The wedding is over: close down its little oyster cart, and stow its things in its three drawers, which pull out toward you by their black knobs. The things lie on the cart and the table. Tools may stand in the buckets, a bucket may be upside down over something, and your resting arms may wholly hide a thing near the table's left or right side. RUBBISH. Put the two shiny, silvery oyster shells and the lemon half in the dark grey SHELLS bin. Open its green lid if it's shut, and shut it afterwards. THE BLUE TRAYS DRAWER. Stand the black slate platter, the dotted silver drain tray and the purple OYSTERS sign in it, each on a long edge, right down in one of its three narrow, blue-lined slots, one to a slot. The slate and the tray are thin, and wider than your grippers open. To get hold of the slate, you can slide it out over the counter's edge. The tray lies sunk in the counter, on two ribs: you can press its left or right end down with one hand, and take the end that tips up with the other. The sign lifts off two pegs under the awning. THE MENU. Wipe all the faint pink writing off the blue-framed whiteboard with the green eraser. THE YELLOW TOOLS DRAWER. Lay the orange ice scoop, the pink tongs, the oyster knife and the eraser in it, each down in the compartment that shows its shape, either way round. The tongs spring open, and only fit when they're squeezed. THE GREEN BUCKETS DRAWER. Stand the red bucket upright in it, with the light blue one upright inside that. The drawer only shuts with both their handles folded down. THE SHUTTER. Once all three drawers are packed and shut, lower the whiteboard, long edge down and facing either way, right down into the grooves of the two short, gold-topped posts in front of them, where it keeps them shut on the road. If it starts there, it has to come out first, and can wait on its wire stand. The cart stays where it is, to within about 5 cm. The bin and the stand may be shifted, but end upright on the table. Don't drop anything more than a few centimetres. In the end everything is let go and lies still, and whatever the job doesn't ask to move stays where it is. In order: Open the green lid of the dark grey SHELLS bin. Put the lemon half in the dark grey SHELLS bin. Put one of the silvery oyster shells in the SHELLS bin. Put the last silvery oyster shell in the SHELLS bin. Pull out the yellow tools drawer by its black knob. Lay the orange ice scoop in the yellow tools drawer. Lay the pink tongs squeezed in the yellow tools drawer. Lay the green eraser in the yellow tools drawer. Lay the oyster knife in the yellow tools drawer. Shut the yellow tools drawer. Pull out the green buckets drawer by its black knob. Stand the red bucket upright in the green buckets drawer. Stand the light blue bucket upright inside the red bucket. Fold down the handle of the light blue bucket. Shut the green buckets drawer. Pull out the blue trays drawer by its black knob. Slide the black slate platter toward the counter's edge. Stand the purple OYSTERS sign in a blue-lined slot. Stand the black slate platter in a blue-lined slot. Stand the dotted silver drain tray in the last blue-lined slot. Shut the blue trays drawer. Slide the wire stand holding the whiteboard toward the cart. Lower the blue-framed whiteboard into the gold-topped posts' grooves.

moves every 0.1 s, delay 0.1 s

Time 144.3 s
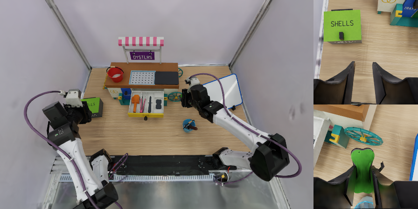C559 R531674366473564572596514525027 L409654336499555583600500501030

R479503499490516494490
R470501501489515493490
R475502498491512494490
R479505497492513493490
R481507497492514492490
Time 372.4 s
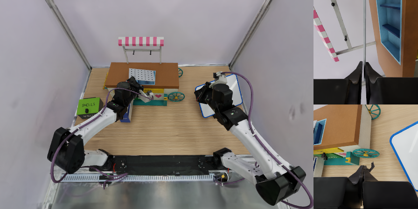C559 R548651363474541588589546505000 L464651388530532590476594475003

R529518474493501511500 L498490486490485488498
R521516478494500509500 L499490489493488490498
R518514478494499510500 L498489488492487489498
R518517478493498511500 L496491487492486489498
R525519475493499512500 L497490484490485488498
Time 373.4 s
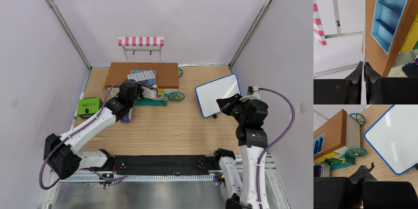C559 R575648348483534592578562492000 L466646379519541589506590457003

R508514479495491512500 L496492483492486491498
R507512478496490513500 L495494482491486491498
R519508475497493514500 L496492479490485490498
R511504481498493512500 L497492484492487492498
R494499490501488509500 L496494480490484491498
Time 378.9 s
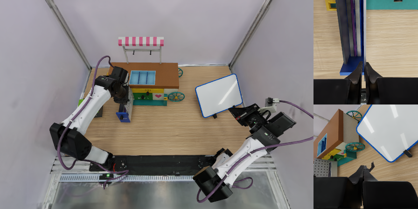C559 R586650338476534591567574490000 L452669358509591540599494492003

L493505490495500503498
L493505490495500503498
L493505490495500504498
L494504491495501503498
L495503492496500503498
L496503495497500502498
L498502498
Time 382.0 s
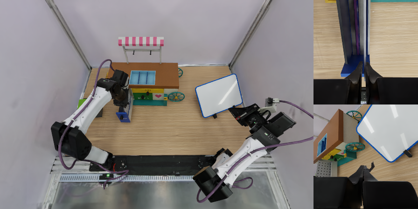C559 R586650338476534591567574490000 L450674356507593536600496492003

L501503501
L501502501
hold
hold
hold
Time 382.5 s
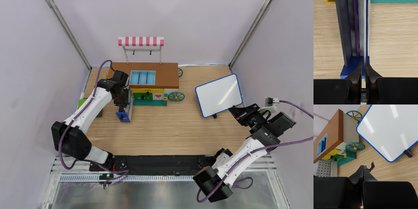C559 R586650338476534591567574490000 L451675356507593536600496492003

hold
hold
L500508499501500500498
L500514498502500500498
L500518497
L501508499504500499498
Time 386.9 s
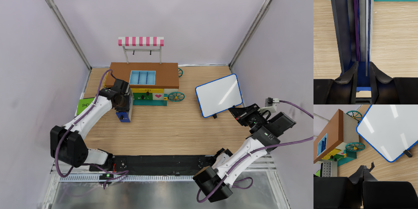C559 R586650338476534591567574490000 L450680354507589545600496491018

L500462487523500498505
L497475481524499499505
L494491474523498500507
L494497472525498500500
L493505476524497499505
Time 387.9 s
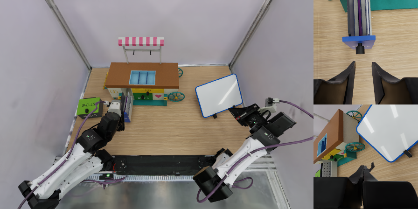C559 R586650338476534591567574490000 L447675335512556582599500486027

L497506507511496498500
L498505506510497498500
L500503506509498498500
L500503506508498499500
L500503506508499499500
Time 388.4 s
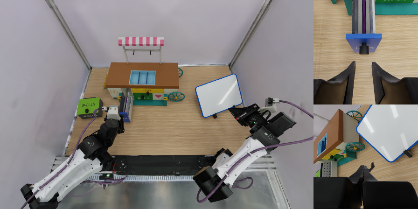C559 R586650338476534591567574490000 L445679335510547587599499489027

L500503505507499500500
L500500505506499500500
L501497505504500501500
L501496505503500501500
L501497504
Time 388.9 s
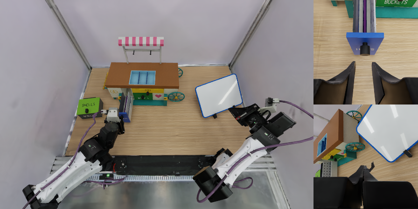C559 R586650338476534591567574490000 L445681335510542590599497490027

L501498504
L500499503
L500499503
hold
hold
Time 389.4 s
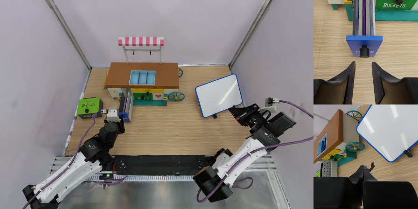C559 R586650338476534591567574490000 L445680336510540591599498490027

hold
hold
hold
hold
L500501510
L500502521499500501500
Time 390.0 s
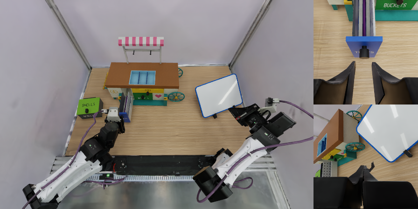C559 R586650338476534591567574490000 L445680337510541591599499490027

L502502533
L505500539
L509495544502504499500
L509489548504504498500
L509483544506504497500
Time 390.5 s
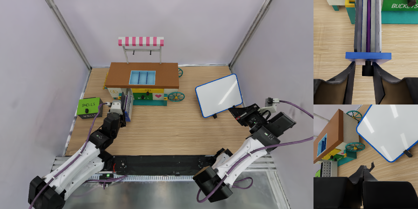C559 R586650338476534591567574490000 L444687349505548587600503492028

L509476548508504496500
L509473551509503496500
L510471549510503495500
L510470553510503495500
L510470554510503495500
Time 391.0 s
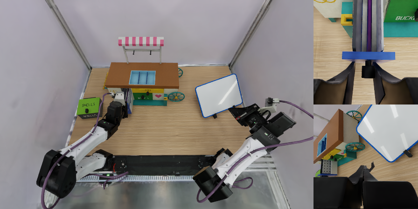C559 R586650338476534591567574490000 L444689361505551586600504492028

L510470551510503495500
L510470549510503495500
L510470543510503495500
L509470540510503495500
L509471537510503495500
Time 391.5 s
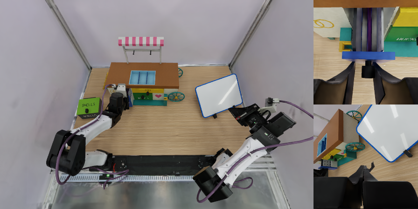C559 R586650338476534591567574490000 L445689376504551586600504492028

L509471533510503495500
L508471530510503495500
L508471527509503495500
L508471526509503495500
L508471525509503495500
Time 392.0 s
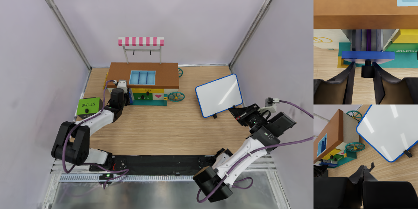C559 R586650338476534591567574490000 L445689381505550587600504492028

L508472525509503496500
L507472524509503496500
L507472521509503496500
L507472518509502495500
L507473516509502495500
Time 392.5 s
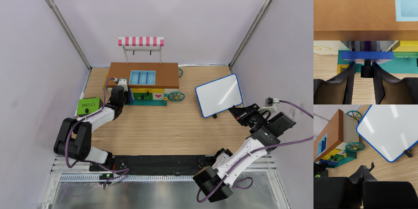C559 R586650338476534591567574490000 L445689384505550587600504492028

L507473516508502495500
L507473516508502495500
L507473516508502495500
L506475514508502496500
L503483509506501497500
L501492503503500498500
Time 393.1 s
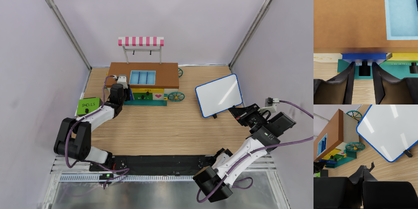C559 R586650338476534591567574490000 L447684388508545589599502490028

L500497500
L500497500
L500497500
L500496501
L500497500
L500496501
L500497501
L500496500
L500497500
L500497501
R501506502498497497508 L498491487
R501512504496494493508 L496486473501500498500
R502519506495491490507 L493482459501500497500
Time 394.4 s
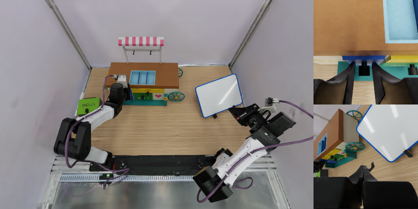C559 R585651338474535590567573491005 L447680388509541591599501490028

R504517505495493490500 L493492458498500498500
R506517505496493488506 L486507456492499495500
R506518504496493486506 L480519457488499492500
R506520505496491485505 L472523452486498488500
R506517505496493487500 L477522457487499489500
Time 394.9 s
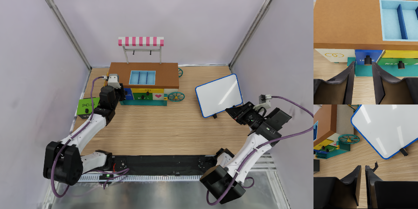C559 R585657340468542585574567494010 L442667379510531594599494491028

R507518505496493486506 L482518457487500487500
R507518505496493485506 L485520457486501486500
R507520506496492484505 L482523452485501484500
R507516505497493486500 L486525458485501486500
R508517505496493486506 L489525458485503485500
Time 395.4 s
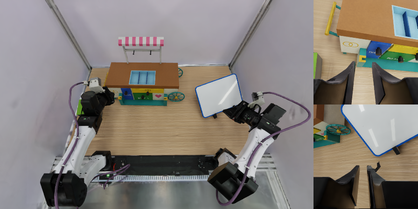C559 R585664341465551579581559498016 L430659368510527596598479496028

R509518506496492485506 L491526458484504483500
R508520507496491484505 L488522454485504481500
R508515506497493486500 L493518461487503483500
R509514506498493485506 L498513462489505482500
R510515507498492484506 L498508463489506480500
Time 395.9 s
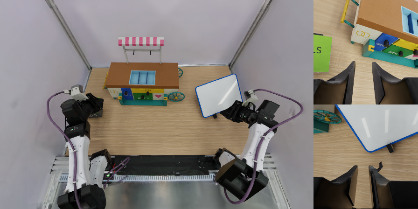C559 R585671342463560571587549503023 L419657356510529595594465501028

R510518509498490483500 L493502459491505478500
R510515509498492485500 L497504465491505481500
R511514509499492485506 L504503465493508480500
R511515509499492484506 L505503465493510479500
R511517510498491484505 L498499461494508477500
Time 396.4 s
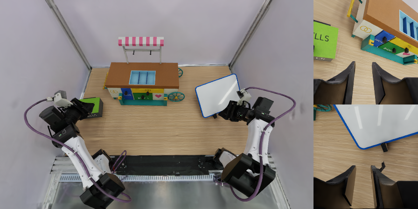C559 R586679343464569563592538511033 L409651344512529595586449505028

R510514509499492486500 L501503468494507479500
R511519510497490484500 L517509479495510482500
R512523511496488481500 L529511488497511485500
R511527513495486479500 L530508492498509488500
R513525513496487479500 L524506493498507490500
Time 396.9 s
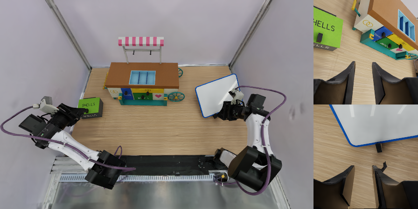C559 R586686345465577554594528521034 L403651338515531594580440507028

R514520512498489480500 L520506494498505491500
R514512510500493485500 L519506495498505492500
R513510509500494487500 L516506495498504492500
R511509508500494489500 L513506496498503493500
R509510508500494489500 L510506497498502494500
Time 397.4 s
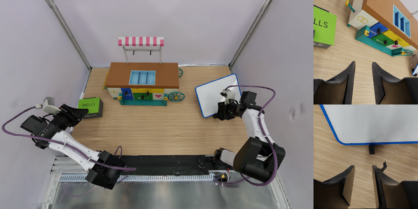C559 R588693347472584546594515531034 L407651337520530593578437503028

R508509508500494490500 L506505498498501496500
R509509508500494490500 L503504499498500497500
R508510507499494490500 L502504500
R508509506499495491500 L500503500
R507505505500497493500 L499503500
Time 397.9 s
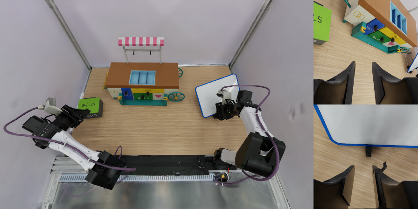C559 R589697348475588542593508537034 L409652336523530592575434503028

R507502505501498494500 L498503500
R507500504501499496500 L498503500
R506500504501499496500 L498502500
R505500504501499497500 L498501500
R505500504501499497500 L498500501
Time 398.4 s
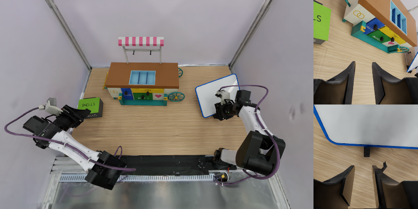C559 R590698348478589541592506538034 L409652336523531592575434503028

R504499503
R502499503 L498500500
R501498502 L498501500
R501498502
R500498501
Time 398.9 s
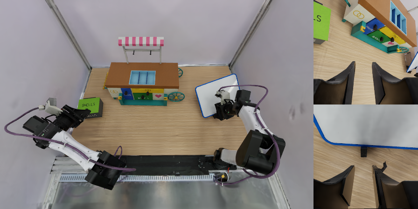C559 R591698349479589541592503539034 L409652336523530592575433503028

R500498501
R500498501
R500498501
R500498501
R500498501
hold
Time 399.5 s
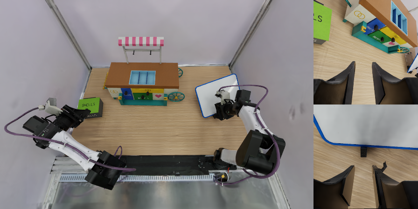C559 R591698349480589541592503539034 L409652336523531592575434504028

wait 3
R498511503
R497519506
R496526507
R496523503
R496523499
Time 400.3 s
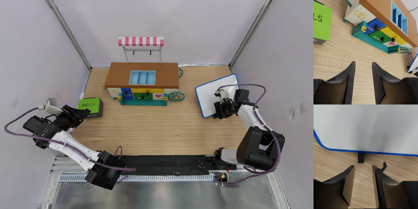C559 R591701352479588542591502541034 L409652336523531592575434504028

R497521499
R497522499
R497522496
R497520496
R497518495
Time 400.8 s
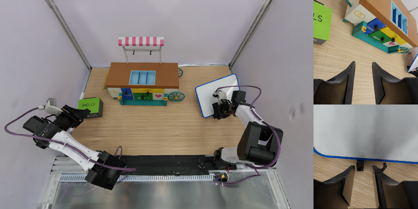C559 R591705354479588543591502541034 L409652336523531592575434504028

R496519495
R497517494
R497517493498502501500
R497516493498502501500
R497514492498502501500
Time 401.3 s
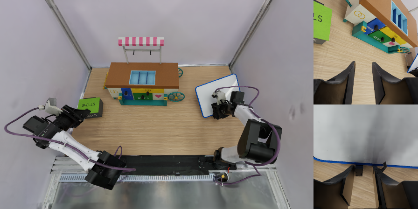C559 R590708355479588543591501541034 L409652336523531592575434504028

R497513492497502501500
R497511492498502501500
R497511492498502501500
R497511492498502501466
R497510492498501501466
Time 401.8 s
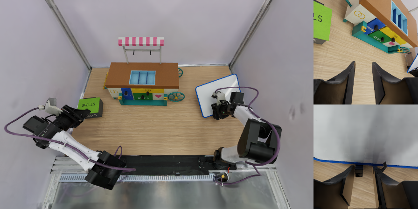C559 R590709355480588543592501540028 L409652336523531592575434504028

R497508494498501501478
R498507495498501500487
R498507495498500500487
R498507495498500500487
R498507495
